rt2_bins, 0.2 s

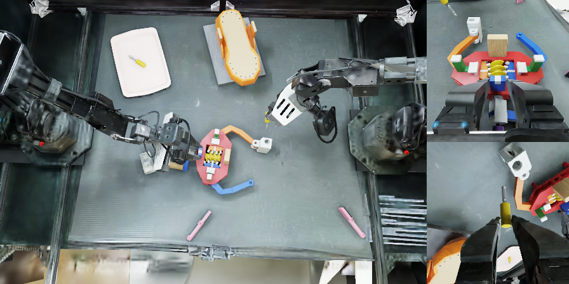R 30 -125 128, -6 32 -95, -77 59 24, 12. L -60 61 65, -12 -85 -51, -99 14 0, 21. Camera -284 22 937, 28 0 -96, 2 -100 1

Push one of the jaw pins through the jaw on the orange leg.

0 119 132 130 132 111 150 255 128 128 128 128 128 128 255
